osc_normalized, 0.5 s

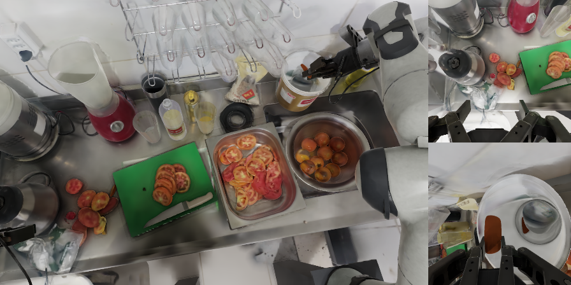R 710 -317 425, 21 63 -75, 0 -76 -65, 28. L 313 552 566, 26 0 -97, 0 -100 0, 88. Camera 222 97 1207, 35 -5 -94, -16 -99 0

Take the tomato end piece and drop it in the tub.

[0.001, -0.001, -0.001, 0.008, -0.009, 0.000, -0.28, 0.000, 0.000, 0.000, 0.000, 0.000, 0.000, -0.99]
